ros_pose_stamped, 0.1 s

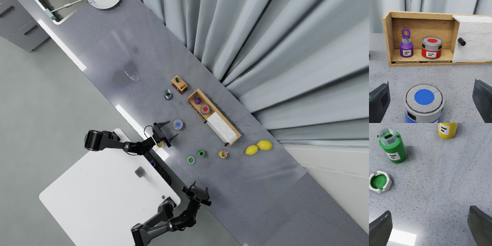R 261 -298 140, 63 22 -74, 33 -95 0, 69. L 357 57 98, 97 -14 -20, -12 -99 11, 86. Camera 358 -55 1299, 6 7 -100, 75 -66 0
right_pose: {position: {x: 0.2609, y: -0.2975, z: 0.1404}, orientation: {x: -0.921, y: -0.155, z: -0.353, w: 0.059}}
right_gripper: {position: 0.0691}
left_pose: {position: {x: 0.3572, y: 0.0572, z: 0.0975}, orientation: {x: 0.776, y: -0.015, z: 0.626, w: 0.081}}
left_gripper: {position: 0.0859}

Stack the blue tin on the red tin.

right_pose: {position: {x: 0.2611, y: -0.2977, z: 0.1404}, orientation: {x: -0.921, y: -0.155, z: -0.353, w: 0.058}}
right_gripper: {position: 0.0699}
left_pose: {position: {x: 0.3557, y: 0.0585, z: 0.0667}, orientation: {x: 0.789, y: -0.041, z: 0.612, w: 0.048}}
left_gripper: {position: 0.0863}
